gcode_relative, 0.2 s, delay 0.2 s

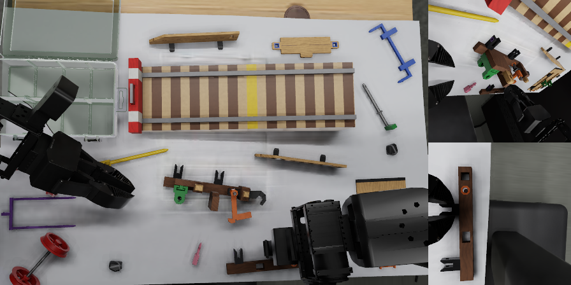R 145 -186 18, -25 -2 -97, -6 100 -1, 15. L 251 89 58, -45 -79 -42, -62 -7 78, 17. Camera 295 -1 699, 7 -10 -99, -1 -100 9

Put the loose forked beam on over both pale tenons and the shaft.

T1 G91 G1 X10.0 Y0.8 Z29.1 A2.1 B1.7 C-0.1 S0.0
T2 G91 G1 X0.0 Y0.0 Z0.0 A0.0 B0.0 C0.0 S17.1
